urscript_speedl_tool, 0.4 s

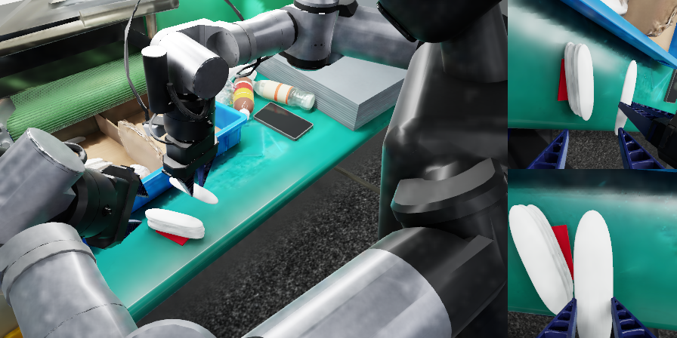R -118 528 558, -12 99 10, 57 -1 82, 30. L -193 469 443, 10 74 66, 23 -66 71, 44. Camera 625, 0 65 76, 100 0 0

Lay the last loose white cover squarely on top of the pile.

speedl(in_tool([0.016, -0.087, 0.007, 0.05, 0.00, -0.30]), a=5) # right
rq_move(210) # right
speedl(in_tool([0.005, -0.027, -0.054, -0.27, -0.05, -0.03]), a=5) # left
rq_move(146) # left
